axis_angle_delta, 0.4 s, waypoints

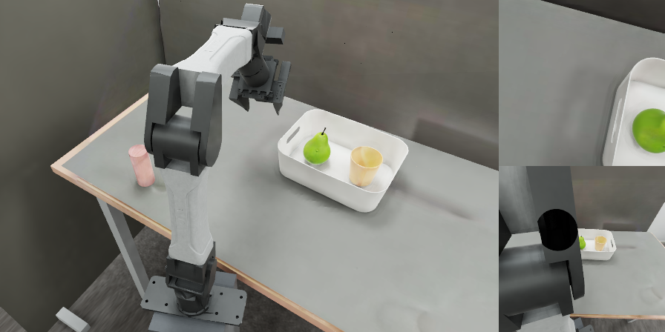R 407 -69 172, 54 -17 -83, -16 -98 10, 73. Camera -315 -168 721, 69 13 -71, 18 -98 0

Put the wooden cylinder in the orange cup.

position: -7.8 17.1 0.2; rotation: 0.15 0.01 0.99 27.3; gripper: 7.4
